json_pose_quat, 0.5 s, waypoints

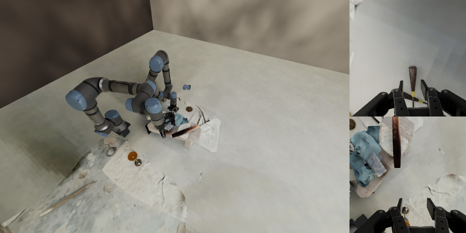R 588 -283 509, 6 7 -100, 77 -64 0, 53. L 349 246 35, 0 0 -100, -92 -39 0, 40. Camera 865 -590 1245, -31 52 -80, 86 51 0
{"right": {"position": [0.588, -0.283, 0.509], "rotation": [0.018, -0.905, -0.422, -0.040], "gripper": 0.053}, "left": {"position": [0.349, 0.246, 0.035], "rotation": [0.002, 0.834, -0.552, 0.000], "gripper": 0.040}}

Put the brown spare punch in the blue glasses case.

{"right": {"position": [0.588, -0.283, 0.510]}, "left": {"position": [0.350, 0.241, 0.024], "rotation": [0.001, 0.832, -0.555, 0.000], "gripper": 0.037}}
